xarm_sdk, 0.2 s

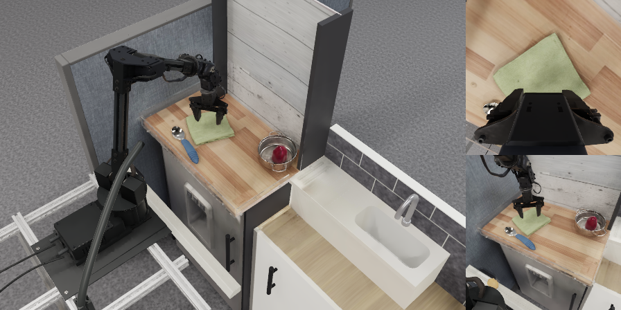R 311 104 43, 1 0 -100, 58 -82 0, 50. Camera -241 -662 929, 43 52 -74, 77 -64 0
arm.set_servo_cartesian([311.0, 103.7, 42.8, 179.8, -0.5, 35.3])
arm.set_gripper_position(760)

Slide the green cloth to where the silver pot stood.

arm.set_servo_cartesian([309.4, 104.8, 42.1, 179.9, -0.4, 35.4])
arm.set_gripper_position(766)
